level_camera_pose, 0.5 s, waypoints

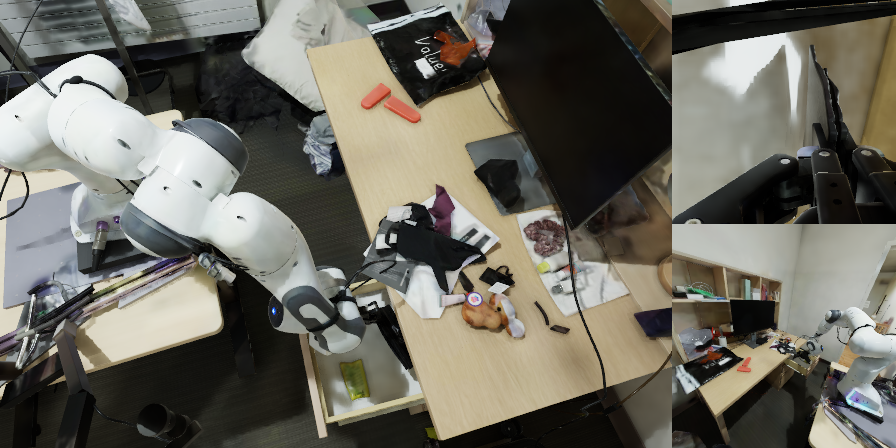R 110 1130 295, 70 70 15, 66 -70 27, 7. Camera 1024, 0 89 45, 100 0 0
R527782324570570515566430527007

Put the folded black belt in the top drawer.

R530786324569571514567430525000
